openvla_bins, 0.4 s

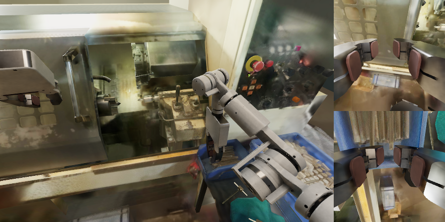R 240 248 831, 9 84 53, 11 52 -85, 31. L -408 -33 538, -30 19 93, 93 -14 33, 44. Base. Camera 806, 0 -80 -60

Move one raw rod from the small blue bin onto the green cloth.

130 130 130 129 128 128 79 128 128 128 128 128 128 108 128 128 128
